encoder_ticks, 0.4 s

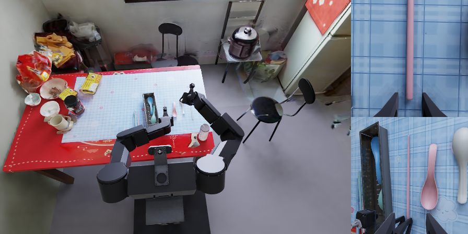R joints -53 32 49 -85 -91 -38 54, 572 -145 175, 42 52 -74, 0 -82 -57, 29. L joints 50 -3 -80 74 63 70 -53, 494 -21 15, 41 1 -91, 1 -100 -1, 22. Camera -181 -47 1259, 50 -3 -87, -8 -100 -1
1451,2410,2609,1081,1014,1613,2661,29,2620,2010,1132,2894,2759,2842,1445,22

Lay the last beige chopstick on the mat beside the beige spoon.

1451,2414,2609,1082,1014,1617,2663,28,2703,1957,1086,3063,2757,2950,1357,19
